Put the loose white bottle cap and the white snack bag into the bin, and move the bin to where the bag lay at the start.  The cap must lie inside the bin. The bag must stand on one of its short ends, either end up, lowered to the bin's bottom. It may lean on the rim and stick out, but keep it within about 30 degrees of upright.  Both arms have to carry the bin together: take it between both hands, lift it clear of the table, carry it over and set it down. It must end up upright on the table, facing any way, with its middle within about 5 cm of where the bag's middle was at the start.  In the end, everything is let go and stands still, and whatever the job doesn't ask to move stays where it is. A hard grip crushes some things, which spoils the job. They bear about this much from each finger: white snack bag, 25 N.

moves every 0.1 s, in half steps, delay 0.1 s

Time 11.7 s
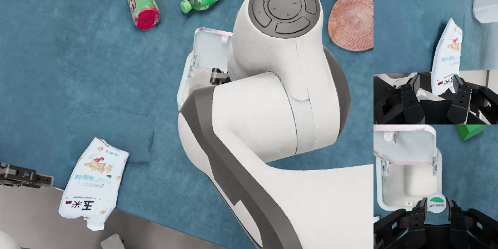C569 R519660325504598518598500479029e536545210 L419700292576565497565424490055e401548260

R447508542504506501490 L480502456502490463500
R452506538504506501490 L480504462503492465500
R459506534504504501490 L484514467501488461500
R469504526504504501490 L491520475501488460500
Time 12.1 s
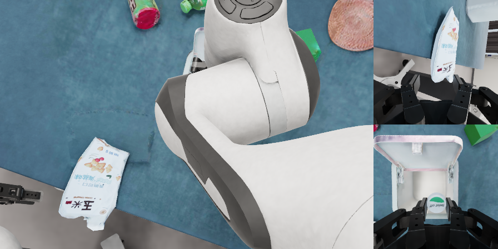C569 R512661330505598518598499479029e532546217 L416700284584554500554416496055e393552266

R478502521504506501490 L496522482501488461500
R486498514505506502490 L501526491503490465500
R491496510505506502490 L504524499504492469500
R491494505505506502490 L507520508505492473500
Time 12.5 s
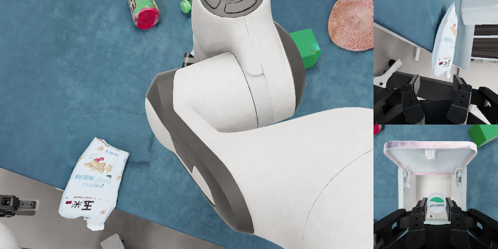C569 R509662333505598518598499479029e531546220 L415704280591541503541409502055e383560276

R492492503505506502490 L509518514508492476500
R492492503505506502490 L510514518509492478500
R494492502503504501490 L512512521510490480500
R496494499 L512510523510488480500
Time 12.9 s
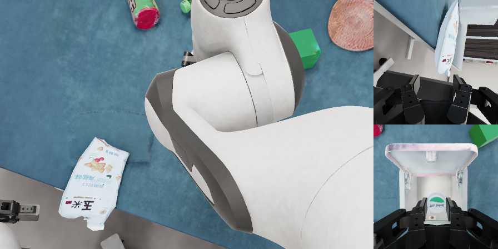C569 R509662334505598519598499478029e531546220 L416707278594534503533406505055e376567283

R497494499 L511506526511488483500
R502496499 L510502528511490488500
R504496499 L510498528512490492500
R506496498 L509496531513490493500
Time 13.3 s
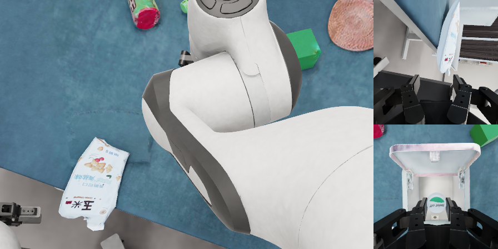C569 R508662334505598520597500477029e530546220 L416709277596529503529405506055e373571285

R504496499 L509494533513490493500
R501498497 L509494531513490493500
R501498497 L509494525511492494500
R501498497 L505498513507496495500
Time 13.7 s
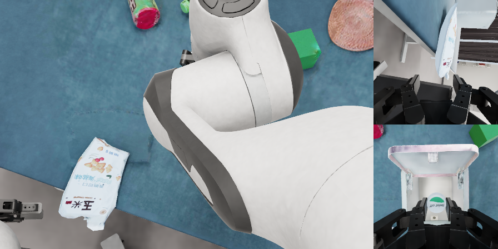C569 R508662334505598520597500477029e531546220 L417708280596527506527404504055e372572285

R501498497 L502500506
R501498497
R501500496
R501500496
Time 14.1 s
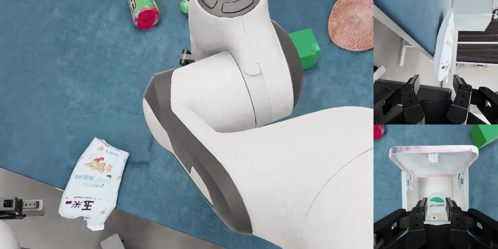C569 R508661334505598520597500477029e531546220 L417708281596526509526403502055e371573285

R501502496
R501502496
R501508496 L508500499500498500500
R501514497 L514500497501498497500
R500532500 L532502495501494491500
R499548504500498500490 L547504490500492487500
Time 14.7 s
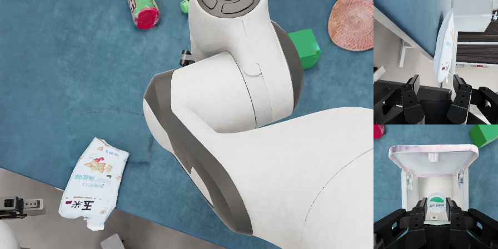C569 R508662334505598520597500477029e530546220 L418708282596525509525403502055e371574286

R498566511 L563506486500490487500
R497580516 L573506485500492487500
R496584518503496501490 L576504488501494491500
R498584520 L573502491
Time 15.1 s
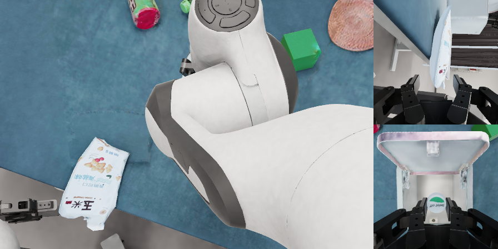C569 R508669333505598520598499478029e529547224 L426709281597518514518402502055e369578289

R498578520 L565504492
R500574519 L558504490
R500566519 L547506488498502507500
R502562516 L538506487498504507500
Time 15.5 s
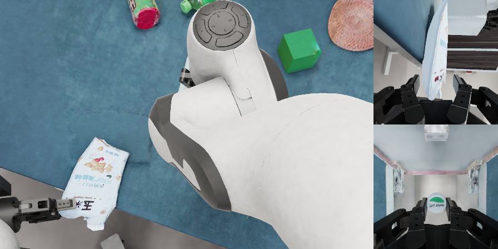C569 R508679334505598520598499479029e526549231 L436708282598514517514401502055e368581291

R502548516 L526506484498504507500
R502538516 L519506483498506507500
R501526515 L513506483498506507500
R501518515 L509506482498506507500
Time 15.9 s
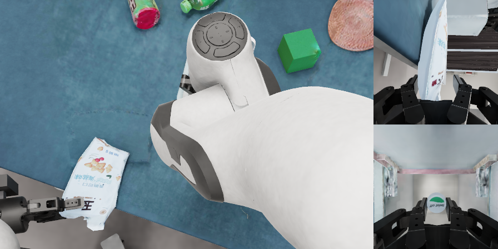C569 R508684335505598520598499479029e524551235 L439708283597514517514401502055e369581292

R501514515501500502514 L507506483496506508463
R501512515501500502509 L507504483496506508463
R501512515501500502509 L507502483496506508466
R501512515 L506496487498504505476
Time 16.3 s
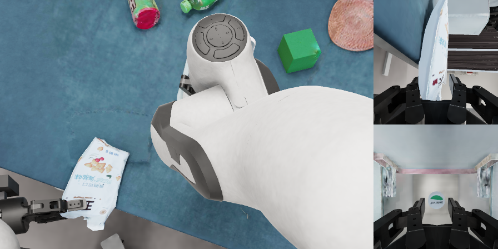C569 R508685335505598520598499479038e524551236 L440709282597515516515401502038e369581292

R500502513 L504488492499504504485
R501492508 L499480496499502504494e525470493
R499466503 L496474506497500503500
R499444496 L493468515495498504500
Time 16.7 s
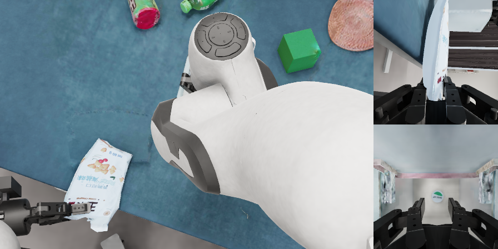C569 R508686337505598520598500479038e524552237 L441708281598516515516401502018e371580293

R500412487 L491446541486496503500
R501386478 L489426565479492501500
R512376468492502503500 L494404591470490500500
R522376460489504506500 L504390607464490500500
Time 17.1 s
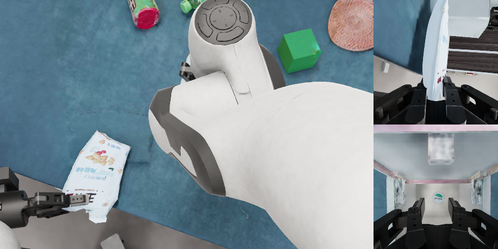C569 R508677338504598521598500479038e526550232 L440704286597517516516402509018e376574290

R536402458484506510500 L517394602462490501500
R548428455481508511500 L528404592465492502500
R555448457479508512500 L534414579466492501500
R540468464484506508500 L526436550475494500500
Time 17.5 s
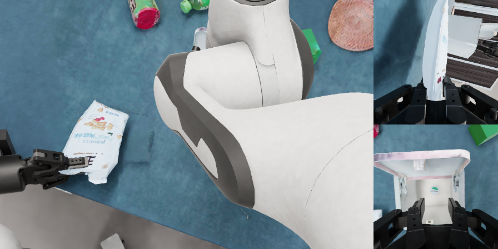C569 R513663335500599515597504475038e531547223 L442692302596521518516405526018e388560281

R544478468482508510540 L527440548474492499500
R547484466477510512540 L528442554472490499500
R558486465474512516537 L533438565468490499500
R548484473479508512529 L527446552474494499500
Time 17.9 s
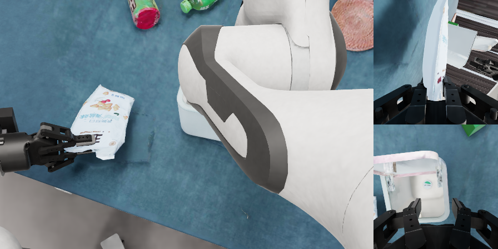C569 R520661332495600507595507469054e533546221 L446686311595523519514409538018e397554274

R551490478479508514520 L528446556475494500500
R550498480476510515511 L526444563473492501500
R557506482472512516500 L530442572468490501500
R547506488477508512500 L522454556475494502500
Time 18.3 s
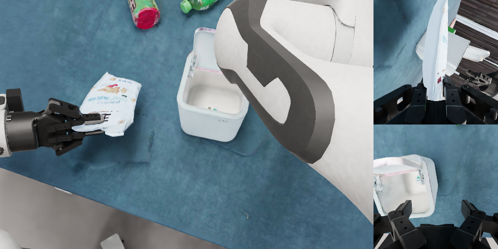C569 R529660329488599498592510462078e534547222 L451679319595524520511414549018e403551268

R550510493477508512500 L522444551473492503500
R552514492473510514500 L522434550469490502500
R555514493472510516500 L522428550467490503500
R556514495474510516500 L522412539465490504500
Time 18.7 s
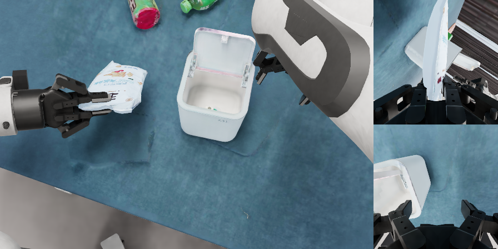C569 R538662328481597488589512456078e535548228 L455672327594526520508421561018e408548262

R550512497477508514500 L522402526465490504500
R543508495479508512500 L519394517465488504500
R528504494482504510500 L518390509465488504500
R518500496486502507500 L515390501467486503500
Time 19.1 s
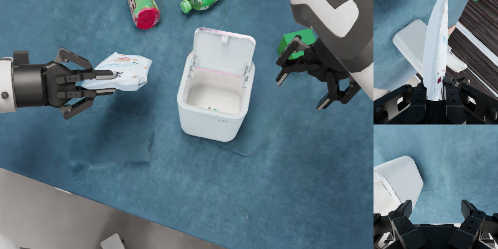C569 R547665328474595481585513449078e535551236 L459659332594528519506432573018e414546249

R509496495487502507500 L514392493468488505500
R502492495489500506500 L510420486474490505500e525510379
R497490492491500505500 L513422483474490505500e522516382
R497490492493498505500 L517422481470490504500
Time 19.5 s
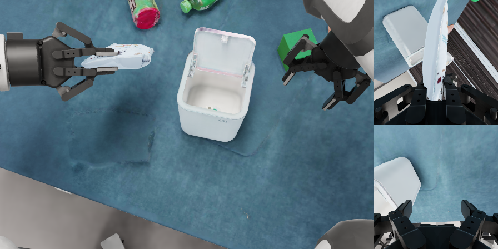C569 R549667328472593478584513447078e535553240 L462645334593531520501442582018e420546233

R497490491495498504500 L517414483467490503500
R496488489495498504500 L531416485463490504500
R496488489495500504500 L546420486462490505500
R497490491 L554432490464490506500
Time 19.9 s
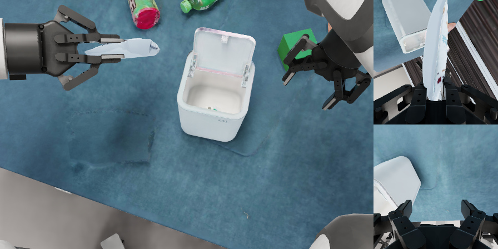C569 R549666328471593477584513448078e535553240 L467634333592533520496456590018e422548221

R498492494 L567448491467490508500
R499496496 L577460496466488506500
L580468499467488503500
L564474501475490502500
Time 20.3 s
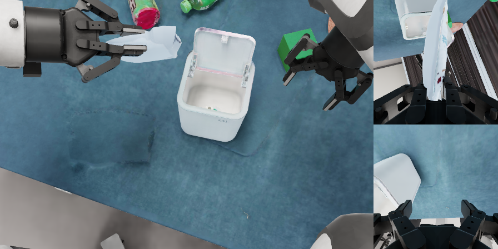C569 R549665327470592475584513447078e535553240 L478627332591538517494471595018e424550214

L554480504477490502500
L545484507479490501500
L541488507481490500500
L539490508484492502500
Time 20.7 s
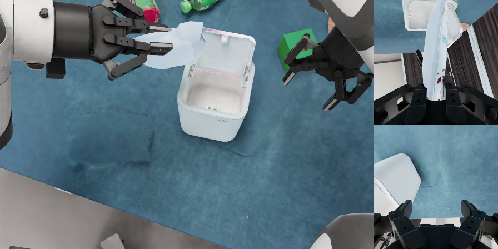C569 R549665327470592475584513447078e535553240 L487625331590540516491481598018e424551212

L532492508485492501500
L529492509487494500500
L525492510489494500500
L523492511489494500500
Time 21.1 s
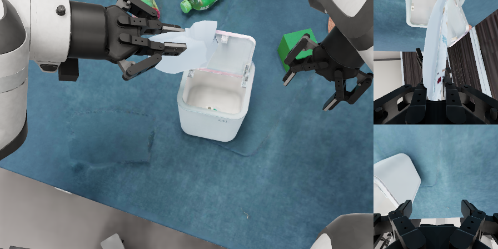C569 R549665327470592475584513447078e535553240 L492625331590541516489486598018e425551212

L523492511489494500500
L523492511489494500500
L519490510492496501500
L512490511492496501500
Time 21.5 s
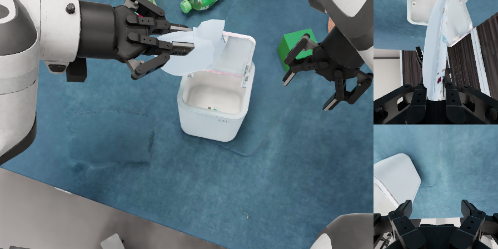C569 R549665327470592475584513447078e535553240 L494625331590541516488489599018e425550213

L508490510494496500500
L503492509496496499500
L503492509
L503492509
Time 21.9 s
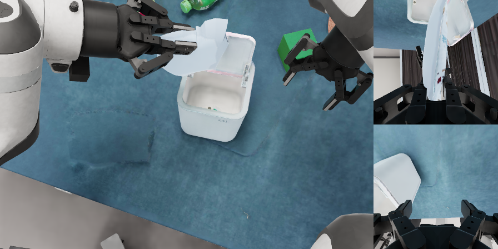C569 R549665327470592475584513447078e535553240 L495625331590541515488490599018e425550213

L503492508
L504494505
hold
hold
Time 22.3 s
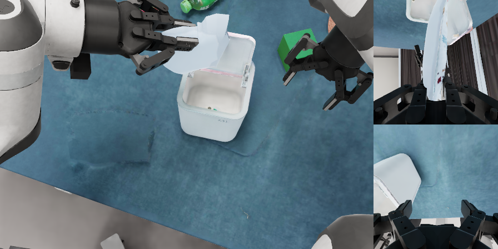C569 R549665327470592475584513447078e535553240 L496624332590541516486491599018e425550214

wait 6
R499502504 L510504499496500501500
R498502507498502501500 L521506499492498501500
R496508518493504505500 L544514499485496501500
R495512527489506506500 L563522499481494500500
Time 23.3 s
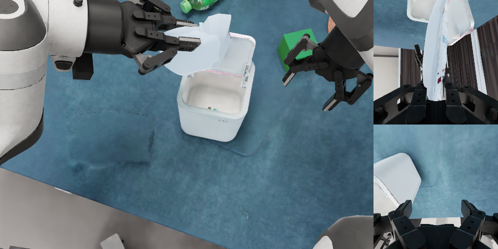C569 R548665327469592475584514447078e535553240 L497624332589542516485494599018e425550215

R496518542484508508500 L566540500481494500500
R499526558480510509500 L558554501483496500500
R501532570476510511500 L536574504487498498500
R501538576474510511500 L518588509491498499500
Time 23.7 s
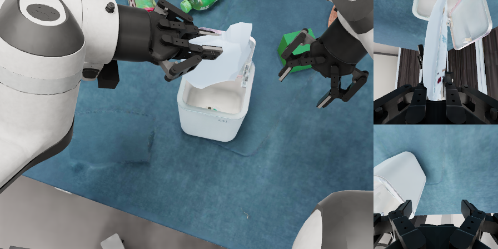C569 R546665330463589473580516443078e535556245 L506630331589544514483502599018e425549220

R503534563479508507500 L506568511
R501534563479508507500 L501574510497500499500
R499530562477508508500 L500578511
R498524556481506507500 L499566509
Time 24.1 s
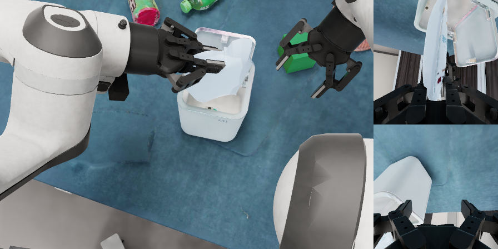C569 R545669337457584467577515437078e536563256 L507641331588545513482507598018e425547229

R500526561480506509500 L499574509500502500500
R497530565478508510500 L495580510
R497534571477510512500 L496580512499502498500
R497540575475510513500 L496578514
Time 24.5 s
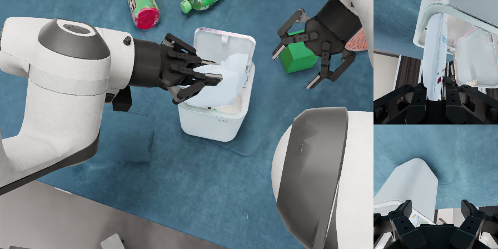C569 R544670343450578463573514433078e538572265 L507652330588546512482509598018e425546239

R497542575473510514500 L500572517501500497500
R497544575472510512500 L500568517501500497500
R494544568472510512500 L502562516
R493546560475510513500 L502554516501500497500
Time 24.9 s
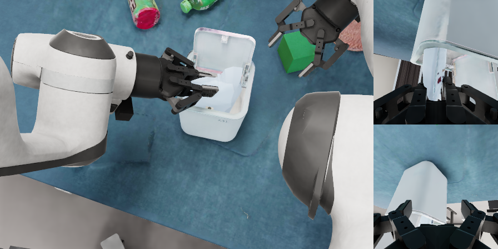C569 R542673351442570458567512426078e543585274 L506663330588547510482512598018e424546251

R488546544475508513500 L502540516
R485546529475508513500 L502528516
R477546514475508513500 L502514516
R473544501475510513500 L499504515505500496500
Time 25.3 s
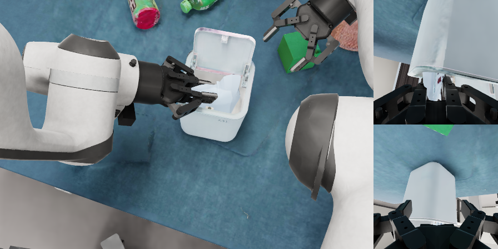C569 R540678356434560455561508421078e549599280 L506670330587548509482513598018e424548259

R470542494477510512500 L499498515505500496518
R468538488477508512500 L498496513506500498518
R469532485481506511500 L498496511506500498516
R469528483484506510500 L498496511506500498507
